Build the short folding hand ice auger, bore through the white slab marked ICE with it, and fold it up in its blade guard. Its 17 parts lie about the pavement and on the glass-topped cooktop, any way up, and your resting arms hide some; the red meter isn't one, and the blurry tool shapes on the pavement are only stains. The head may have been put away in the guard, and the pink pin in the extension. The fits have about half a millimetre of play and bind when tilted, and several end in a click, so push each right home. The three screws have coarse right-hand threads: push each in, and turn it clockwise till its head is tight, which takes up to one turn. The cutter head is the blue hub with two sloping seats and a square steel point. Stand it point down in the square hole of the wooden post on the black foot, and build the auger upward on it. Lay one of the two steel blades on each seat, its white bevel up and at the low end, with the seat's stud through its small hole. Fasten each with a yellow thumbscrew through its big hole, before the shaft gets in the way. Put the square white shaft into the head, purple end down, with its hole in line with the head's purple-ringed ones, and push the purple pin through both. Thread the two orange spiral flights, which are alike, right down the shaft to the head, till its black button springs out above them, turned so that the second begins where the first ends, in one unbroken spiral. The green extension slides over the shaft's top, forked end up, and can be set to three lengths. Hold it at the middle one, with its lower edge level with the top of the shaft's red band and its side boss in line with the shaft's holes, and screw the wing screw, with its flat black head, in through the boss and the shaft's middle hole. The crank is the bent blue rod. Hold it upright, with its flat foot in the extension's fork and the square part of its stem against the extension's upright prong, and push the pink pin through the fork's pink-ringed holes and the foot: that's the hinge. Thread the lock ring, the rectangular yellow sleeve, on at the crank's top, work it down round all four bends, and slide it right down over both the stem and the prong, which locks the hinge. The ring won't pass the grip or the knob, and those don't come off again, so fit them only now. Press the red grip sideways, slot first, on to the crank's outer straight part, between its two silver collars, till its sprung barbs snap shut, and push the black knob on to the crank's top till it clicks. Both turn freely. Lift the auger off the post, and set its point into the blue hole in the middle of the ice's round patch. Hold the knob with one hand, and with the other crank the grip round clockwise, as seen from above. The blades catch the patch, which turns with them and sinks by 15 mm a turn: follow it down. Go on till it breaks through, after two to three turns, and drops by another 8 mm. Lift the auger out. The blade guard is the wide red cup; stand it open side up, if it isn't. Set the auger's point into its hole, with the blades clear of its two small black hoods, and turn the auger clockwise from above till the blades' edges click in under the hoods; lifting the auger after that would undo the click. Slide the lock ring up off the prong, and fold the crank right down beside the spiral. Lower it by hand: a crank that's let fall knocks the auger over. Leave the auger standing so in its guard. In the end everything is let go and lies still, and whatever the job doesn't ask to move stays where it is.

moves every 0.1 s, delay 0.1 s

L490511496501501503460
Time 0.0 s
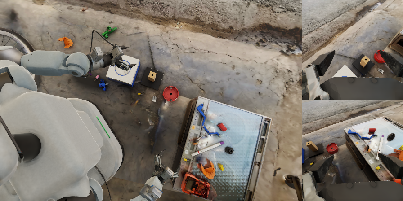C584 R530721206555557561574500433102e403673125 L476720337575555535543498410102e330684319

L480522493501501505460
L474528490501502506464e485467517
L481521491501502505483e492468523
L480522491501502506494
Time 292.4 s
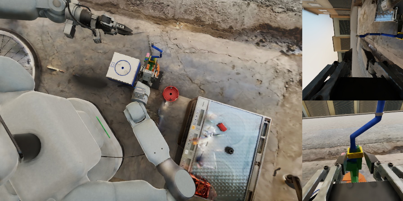C584 R503710330528526593596500471041e525668184 L481659338595511472489599500023e331608340

R500493502
R500493502
R500493502
R500493502
R500493502
R500495501
R500497501
R500498501
hold
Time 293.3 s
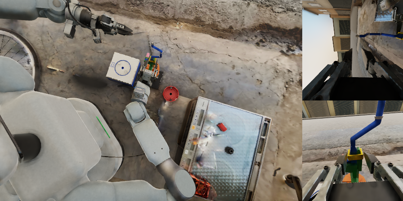C584 R503709330528525593596500471041e525667183 L481659338595511472489599500023e331608340

hold
R495494484500500500536
R490490468500500500536
R510504459499503501525
R531518459498506502507e490500454
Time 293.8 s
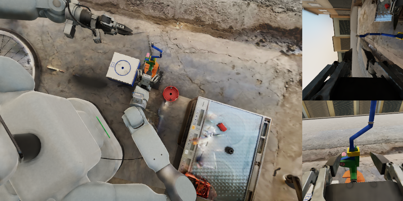C584 R503706322529524593596500470072e525666177 L481659338595511472489599500023e331608340

R545526458496508502500e486501452
R545525459496508503500
R546523459497509502500
R546523459497509502500
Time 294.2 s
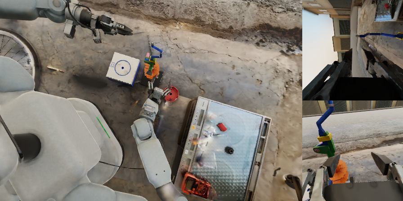C584 R519715306537529588592502461076e521664159 L481659338595511472489599500023e331608340

R545525458497508502500e485495467
R546525458497508501500e483497468
R547525457497509502500
R547524458497509502500
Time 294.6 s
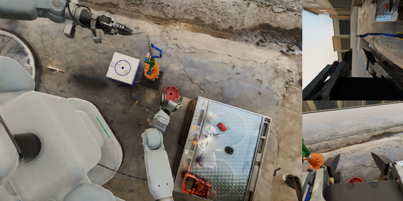C584 R538725290546534582587502450076e516661147 L481659338595511472489599500023e331608340

R547523458496509501500
R547524458496508502500
R547523458497508502500e488499483
R548523456497509501500e487502485
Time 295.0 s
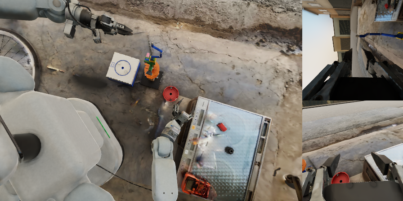C584 R556734274554539575580503441076e513657140 L481659338595511472489599500023e331608340

R547525456497509502500
R547525456496509501500
R548523456496509501500
R547523457497508502500
